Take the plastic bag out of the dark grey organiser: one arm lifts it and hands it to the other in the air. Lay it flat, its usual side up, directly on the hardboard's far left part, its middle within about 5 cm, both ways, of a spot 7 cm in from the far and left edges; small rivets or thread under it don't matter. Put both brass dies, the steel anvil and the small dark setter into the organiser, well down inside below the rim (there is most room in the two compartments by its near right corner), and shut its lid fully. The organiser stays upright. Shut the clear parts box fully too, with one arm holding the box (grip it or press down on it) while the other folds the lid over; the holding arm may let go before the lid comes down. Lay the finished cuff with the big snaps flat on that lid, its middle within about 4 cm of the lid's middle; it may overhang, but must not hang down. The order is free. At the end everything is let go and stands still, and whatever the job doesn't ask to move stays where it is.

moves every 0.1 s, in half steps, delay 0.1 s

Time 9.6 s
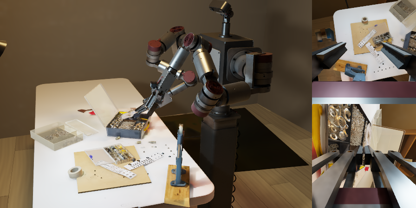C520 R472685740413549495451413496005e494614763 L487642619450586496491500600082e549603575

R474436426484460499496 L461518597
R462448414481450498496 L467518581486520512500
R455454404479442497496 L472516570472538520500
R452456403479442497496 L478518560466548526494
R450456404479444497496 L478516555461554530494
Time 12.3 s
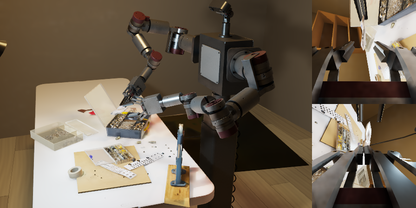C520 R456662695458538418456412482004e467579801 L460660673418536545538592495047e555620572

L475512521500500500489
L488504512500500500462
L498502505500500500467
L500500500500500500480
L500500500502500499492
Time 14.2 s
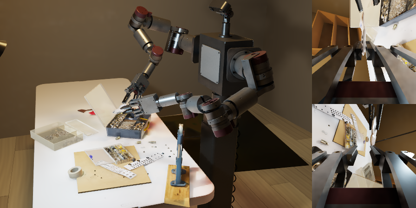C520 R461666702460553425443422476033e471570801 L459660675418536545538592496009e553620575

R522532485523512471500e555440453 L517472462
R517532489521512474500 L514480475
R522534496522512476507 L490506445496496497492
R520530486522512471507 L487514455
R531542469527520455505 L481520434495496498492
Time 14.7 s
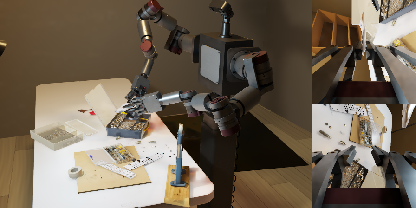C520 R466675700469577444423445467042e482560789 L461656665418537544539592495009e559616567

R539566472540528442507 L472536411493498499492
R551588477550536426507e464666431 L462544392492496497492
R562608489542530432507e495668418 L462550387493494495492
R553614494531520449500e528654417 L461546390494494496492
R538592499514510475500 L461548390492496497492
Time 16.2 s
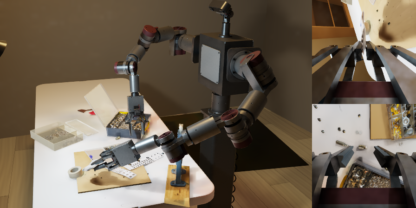C520 R475702693504598479402500478052e483596771 L433693591417550527547587482009e569629566

Re497512504 L488574512
Re497512504 L494554514
L499536512
L501516506
L502506504
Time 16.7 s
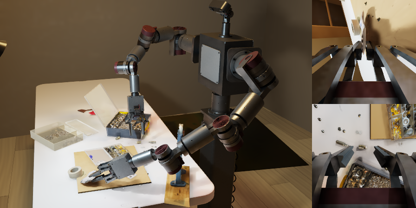C520 R475702693504598479402500478052e482596771 L430706592417549527547587484009e564639577

hold
hold
hold
hold
R502514499 L498500501500500500526
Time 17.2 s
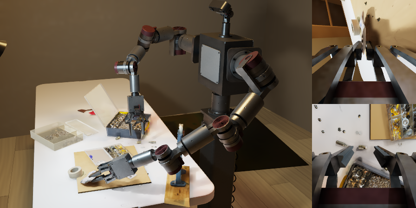C520 R475702693504598479403499478052e483597771 L430706592417549527547587484009e564640577

R504526498 L496496502500500500526
R507538496 L508496498500500500520
R509544496500502500500 L519500493500500500505
R507536496 L531502487
R504526496 L539502483
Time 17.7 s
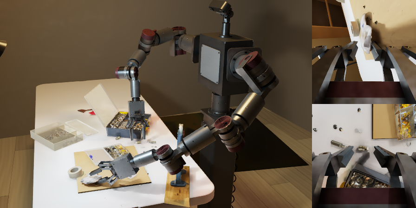C520 R476710693504598479402500479052e484602770 L433706592418550528547587484033e566639574

R503514496500500500460 L539492485
R504506500500500500460 L537484484
R502500499500500500460 L526448485
R499500498500500500473 L516418488
R500500500500498500474 L506426486496500502505
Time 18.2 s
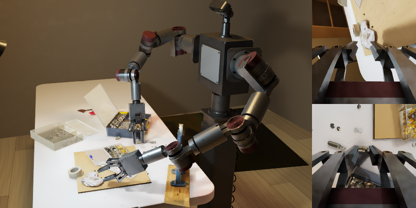C520 R476713692504598479402499480027e485604769 L441699590418550528548587485033e575634565

R502500499500498500474 L503450487496500502505
L501476493
L498492496
hold
hold
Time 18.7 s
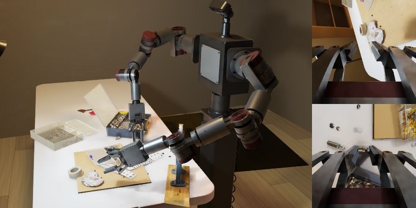C520 R476713692504598479402499479027e485603769 L442690589418550528547587484037e577626559

hold
R500482500 L508496507
R500464500 L515490517
R496426502 L530480534
R495396503 L542472548
R486402527503508501490 L542480548503488492500
R482424554505514502490 L535486543508474485500
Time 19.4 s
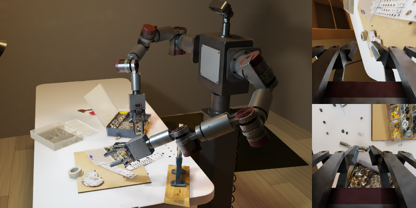C520 R477698694504598480402500480027e482593772 L449687598418551527549586486037e579621557

R474456587510520502490 L522480540511462481500
R471478613512528501490 L520482541514454475500
R470488624513530500490 L519484547516452474500
R470490624513528500490 L520490546515450472500
R470492624513528500490 L522494554517452471500
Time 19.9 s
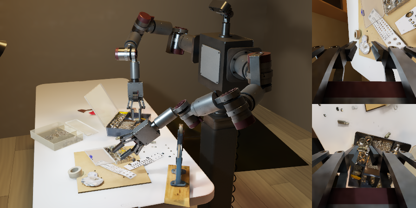C520 R472690720501600491400502503027e474578787 L457686608426567503566573521037e564604562

R470492624514530502490 L524498557519452471500
R473496607510522502490 L525502555517452471500
R479500593504512500490 L522498558517454471500
R485516568502508499490 L527502558519454471505
R487530546 L528502556519452471505e454484587
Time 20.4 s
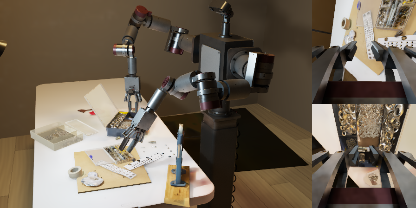C520 R467690748500600500402500522027e469572803 L464687620450585486563547563038e544594582

R494550523 L527500558518452469505
R496564506 L528504557518452469500
R501566502 L528506556519452471500
R504564503 L528510556519452471500
R503548501 L525518550518456473500
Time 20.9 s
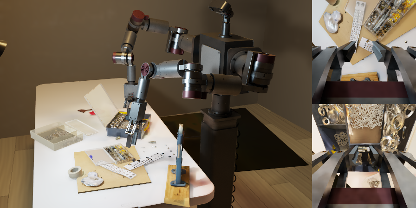C520 R465703753500600500403500523027e466578805 L470688632482597486534519592043e535593605

R503532501 L524526548516460474500
R500514500500500500514 L518548531508478485500
R500504500500500500511 L511568522503494496500
R499486498500500500509 L505556506
R500470500 L505538502
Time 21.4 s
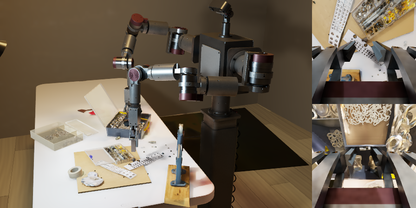C520 R466709753501600500403501523036e466581804 L474698640498600493515507599043e533600621

R497438499 L503520501
R496412497 L500506500
R503412483499490503500e521440505
R510422471497480504500e521450494
R527456437496452502500
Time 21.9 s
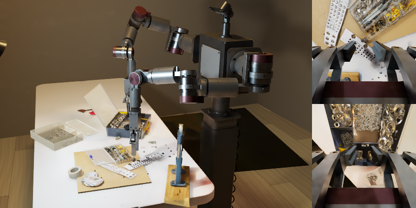C520 R466692751500600500402500518037e469572805 L474701640498600493514507599043e533603621

R541488411496428500500
R552502403496424500500
R554504402495424503500
R555504404496426502500
R556504401496424502500
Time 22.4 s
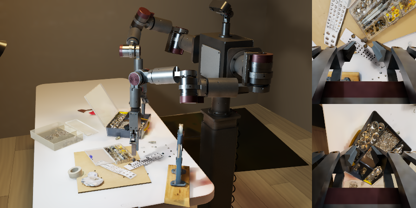C520 R477688728500600495412498452037e474574790 L474701640498600493514507599043e533603621

R557506403496424500500
R558506400496424500500
R556510405496424502500
R555512408496424502500
R546536430498448501500
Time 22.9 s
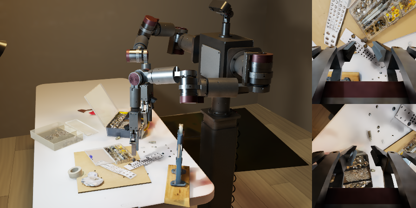C520 R490689702502600492468493405037e484584772 L474701640498600493514507599043e533603621

R537560453499468498500
R522558478499484498500
R511550495
R503526501
R503508501
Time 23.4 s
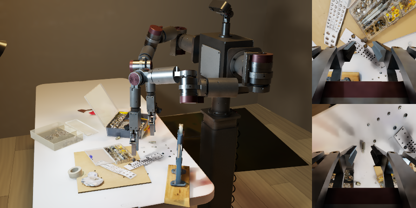C520 R496701694505600492489492401037e493596762 L474701640498600493514507599043e533603621

hold
hold
R499512498 L501510497502508499500
R499524498500502500500 L501518497504516500500
R501538497502502499495 L500534496508524498500
R503546496500502500495 L498546492512530496500
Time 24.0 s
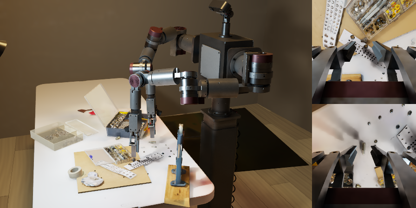C520 R495705694504600492488492401036e493598762 L474704640498600495524505597043e533605620

R508538498 L502540495507514496500
R504528498 L504530500
R502514499502500499467 L502516504500500500460
R503504501502500499467 L501506502500500500460
R500500500500500500480 L500500500500500500470
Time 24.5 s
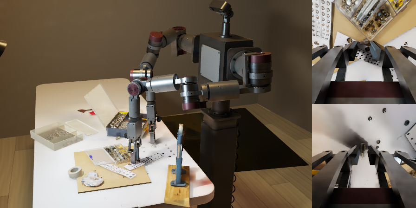C520 R496712693504600492487493401016e496604760 L474711639499600500533501594026e534610620

R500500500500500500490 L500500500500500500480
R500500500500500500490 L500500500500500500480
R500500500500500500490 L500500500500500500480
L500500500
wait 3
R500482500
R500464500
R496430500
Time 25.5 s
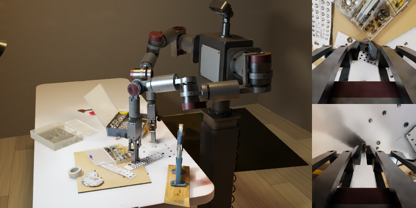C520 R496710693504600493488493401011e495603761 L474711639499600500534501594021e534610621

R495402503
R488416517501520502490
R482438531501538502490
R477460543502554499490e452464544 L500482500
R472476552502570499490e452472548 L500464500
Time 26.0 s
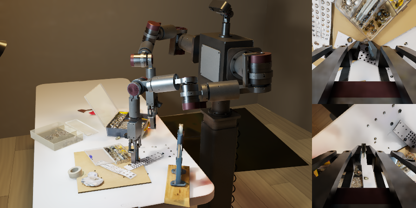C520 R495692698503600493467494406011e489590766 L474711639499600499534501594021e534609620

R472488561503572501490 L503440514502500504490
R471492563504570500490 L506424530503500505490
R472494565504570500490 L511448566505504515490
R474494564504572500490 L518482603507506523490
R475494562504572498490 L523496614509510522490
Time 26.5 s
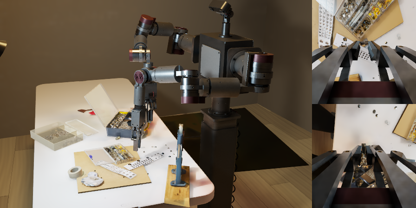C520 R490689715500600496413498450011e479582778 L477699651492600502533501594021e533600612

R475496562504572498490 L526500621509510522490
R474496564504572500490 L527502623508508525490e497514521
R476496563504572500490 L527504623508508525490e497524535
R476500563502548499490 L526524601506508517490
R476504563500522500490 L519538571504508512490
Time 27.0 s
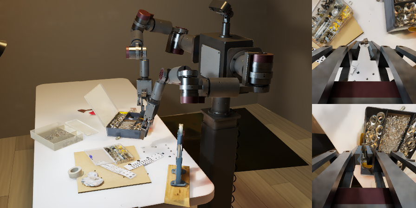C520 R484689732500600500401500515011e473577789 L484700683471595511537500593021e533601615

R478520551500512500490e486488538 L512554537503504505490
R486534534e490500521 L505564511
R493550517 L503550501
R498564505 L503532501
R504566503 L503514501500500500515
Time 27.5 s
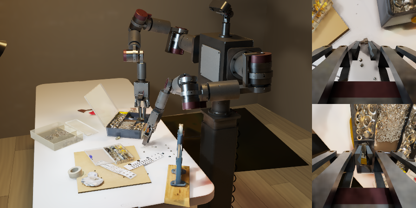C520 R480697741500600500403500523011e470577796 L485712689468594514540500592021e534609619

R504562503 L503504501500500500515
R504544503 L500486500500500500512
R503530501 L500470500
R500514500500500500514 L496440497
R503504501500500500511 L493416495
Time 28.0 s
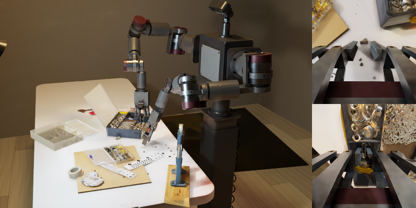C520 R480709741500600500403500523011e469584793 L486709689468594513540500592034e534608618

R500486500500500500509 L471428472514486502505e504482440
R499472498 L451444451529474504505e514510402
R499442498 L434472421537462502511
R497416499 L423490404544454503509
R491412487496500502500 L420498397546454502512
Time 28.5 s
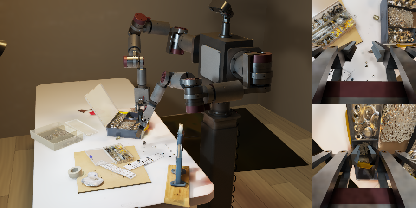C520 R481701742500600500403500523020e470580794 L475695678462589526520480596043e537607599

R486418476495502503500 L422498396546454502508
R471454436487506506496e513474491 L421498399547452501512
R457488399478510509500e512498474 L421500394546454502509
R456502388476510510493 L423500398546454502512e556554455
R457506387476510510495 L423500398546454502508e548552470
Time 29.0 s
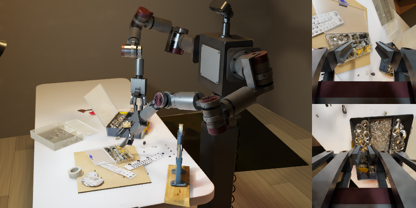C520 R473688726495599488404499528017e472574793 L453692653444571543484440578060e552619576

R457508387475510508494 L426504400547454501512
R457508387475510508500 L425500403547454501509
R456508388478510509500 L429502406547454499513
R459508386478510509500 L431504414547454501509
R461508385475510508500 L458530447530472501506
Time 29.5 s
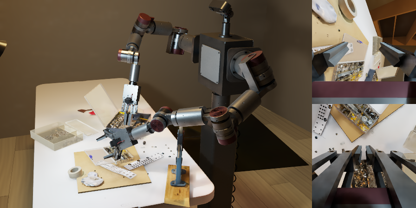C520 R460689696484593467408498538010e475582784 L432691627424551542461414533077e559629574

R459510386475510508500 L485554478511490499500
R468522413481508507490 L496548496507496496500
R481534436487506504490 L502540504
R493548463494502501500 L503520505
R501558484 L502506504
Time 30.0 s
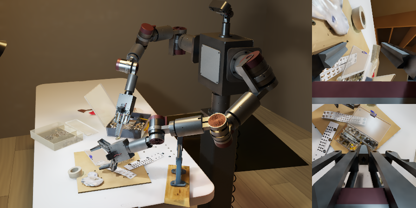C520 R451694673476585453411500545000e480595773 L428700622421547539459412523080e559639581

R502538495
R504512498
hold
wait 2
R499512498
R498526496
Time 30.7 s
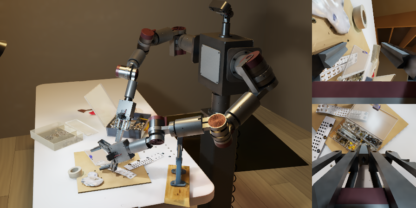C520 R451701671476585453411500545000e482601771 L428700622421547539459412522080e560640581

R502520499
R503506501
hold
hold
R499502498
R496504497
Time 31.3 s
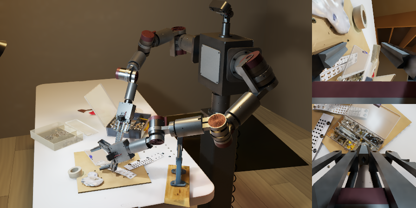C520 R451704671476585453411500545000e483603771 L428700622421547539459412522080e560640581

R496506497
R497506499
R499506498
R496506497
R497508499
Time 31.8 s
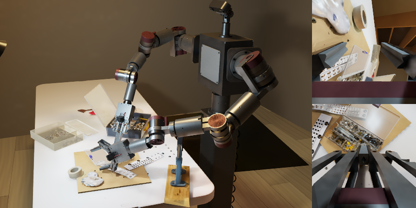C520 R449705670476585453411500545000e484605770 L428700622421547539459412522080e560640581

R497508499
R496506497
R499506498
R502506499
R500504500
